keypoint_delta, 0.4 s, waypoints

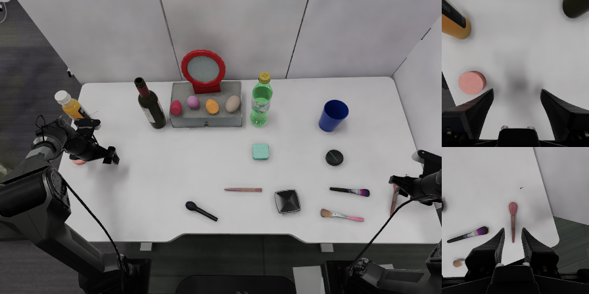R 490 785 219, 7 98 16, 90 0 -44, 32. L -421 800 350, 7 99 10, 98 -6 -17, 92. Camera 854, -4 90 43, 100 5 0

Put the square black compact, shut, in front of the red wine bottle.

R500500500504500498496500502 L658490472496497436520505521
